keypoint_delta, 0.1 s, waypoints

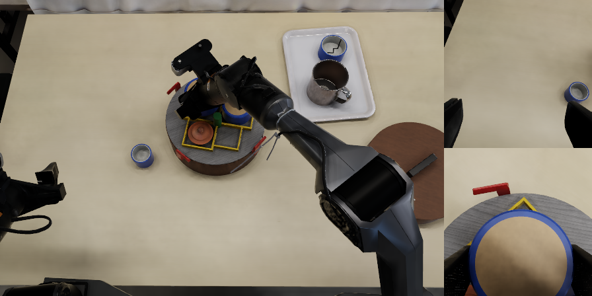R -51 722 415, -31 87 39, 78 0 62, 76. L -331 605 202, -8 68 73, 100 1 10, 85. Camera 849, -1 93 37, 100 1 0

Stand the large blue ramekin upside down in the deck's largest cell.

R500500500506499508492499495 L500499501494501499503501499
